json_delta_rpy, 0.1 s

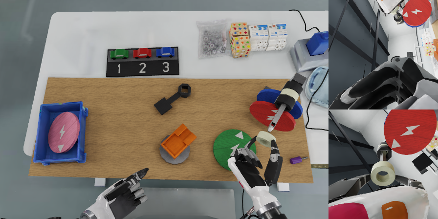R 352 -185 211, 92 -37 12, 34 62 -71, 43, tips -25 113 190, -27 174 197, -32 130 140, -50 131 138, -69 135 136. L 253 105 209, 69 -67 28, 36 -2 -93, 31, tips 25 121 190, 26 172 196, 33 132 139, 50 134 137, 68 137 135. Camera 174 23 875, 34 7 -94, 9 -100 -4

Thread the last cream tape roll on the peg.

{"right": {"position": {"x": 3.5, "y": -0.2, "z": 1.0}, "rotation": {"roll": 0.4, "pitch": 0.5, "yaw": 0.0}, "grip": 0.00}, "left": {"grip": 0.36}}
